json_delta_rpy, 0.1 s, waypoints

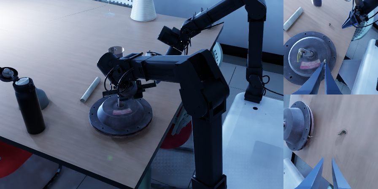R 366 -154 61, 27 51 -82, 27 -85 -45, 19. L 356 83 142, 18 -61 -77, -86 -48 19, 5. Camera -35 769 734, 37 -71 -60, -89 -46 0

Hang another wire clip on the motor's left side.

{"right": {"position": {"x": 20.0, "y": 4.8, "z": -5.0}, "rotation": {"roll": -5.6, "pitch": 15.5, "yaw": -22.1}}, "left": {"position": {"x": 7.7, "y": 71.7, "z": -30.0}, "rotation": {"roll": -7.6, "pitch": -4.5, "yaw": -13.0}, "grip": 0.00}}
